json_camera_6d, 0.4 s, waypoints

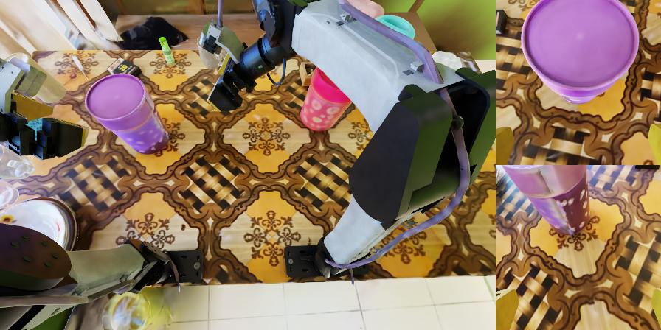R -65 -178 469, -76 20 61, 18 -84 50, 94. L -347 -83 396, 33 -24 92, 87 44 -20, 94. Camera 574, 2 -38 -93
{"right": {"position": [-0.065, -0.178, 0.469], "rotation": [-0.620, -0.495, -0.609, 0.180, -0.845, 0.504], "gripper": 0.094}, "left": {"position": [-0.347, -0.083, 0.396], "rotation": [0.361, -0.864, -0.350, 0.874, 0.445, -0.196], "gripper": 0.094}}

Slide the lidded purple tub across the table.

{"right": {"position": [-0.152, -0.172, 0.497], "rotation": [-0.480, -0.278, -0.832, -0.150, -0.908, 0.390], "gripper": 0.094}, "left": {"position": [-0.368, -0.067, 0.440], "rotation": [0.422, -0.744, -0.518, 0.782, 0.588, -0.206], "gripper": 0.094}}
